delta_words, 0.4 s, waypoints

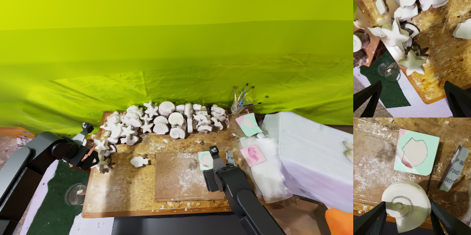R 144 634 108, -5 97 23, 96 -2 26, 61. L -347 591 172, 8 99 8, 90 -4 -44, 92. Base. Camera 727, -1 87 50, 100 1 0

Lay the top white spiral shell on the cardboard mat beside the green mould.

R right 17 down 24 near 15 cw 3 tipleft 1 close 39 L close 1 B500500500
